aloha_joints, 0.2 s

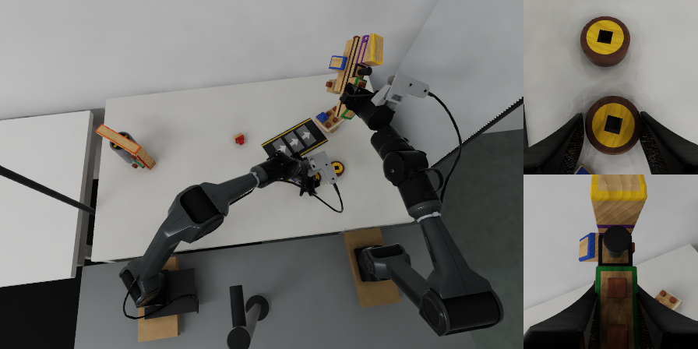R joints 1 64 -51 16 15 11, 376 -260 327, 91 14 -39, -6 -88 -46, 31. L joints -60 134 -104 -15 33 29, 279 -183 23, 12 -49 -86, -97 -23 -1, 55. Camera -46 -5 908, 37 -2 -93, -9 -100 -2
[-1.050, 2.334, -1.810, -0.255, 0.576, 0.512, 0.59, 0.015, 1.116, -0.882, 0.271, 0.261, 0.191, 0.33]

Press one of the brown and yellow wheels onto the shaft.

[-1.053, 2.334, -1.797, -0.261, 0.561, 0.516, 0.15, 0.015, 1.116, -0.882, 0.271, 0.261, 0.191, 0.00]
